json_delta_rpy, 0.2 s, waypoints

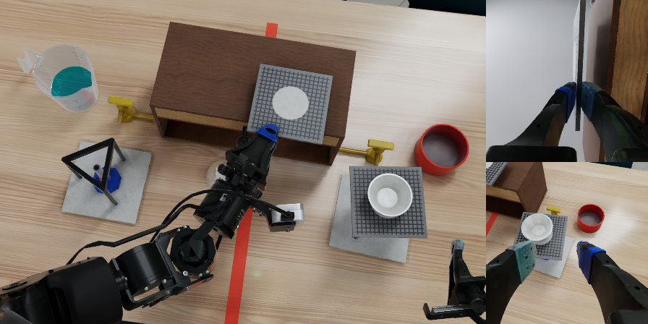R 223 -272 250, 83 22 -50, 25 -97 0, 36. L 357 -26 163, 93 -38 0, 0 0 -100, 4. Camera 66 -31 899, 31 5 -95, 16 -99 0

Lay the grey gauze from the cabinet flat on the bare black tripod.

{"right": {"position": {"x": 0.0, "y": 0.1, "z": -0.2}, "rotation": {"roll": 0.1, "pitch": 0.0, "yaw": 0.0}, "grip": 0.39}, "left": {"position": {"x": -13.1, "y": 34.4, "z": 8.4}, "rotation": {"roll": 0.1, "pitch": 0.9, "yaw": 0.1}, "grip": 0.00}}
